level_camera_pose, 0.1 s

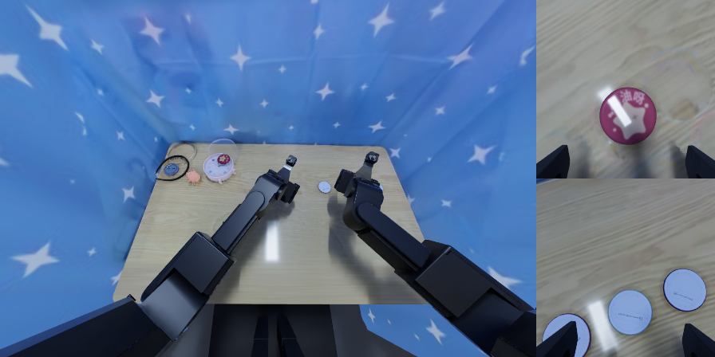R 290 506 285, 29 71 65, 91 0 -41, 62. L 62 551 289, 33 82 47, 83 -1 -56, 70. Base. Camera 613, 1 87 50, 100 -1 0
R572627321529571565591500459062 L515638322533582547583499444070 B500500500

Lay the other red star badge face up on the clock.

R572627321529571564591500459063 L516639323532582547583499444070
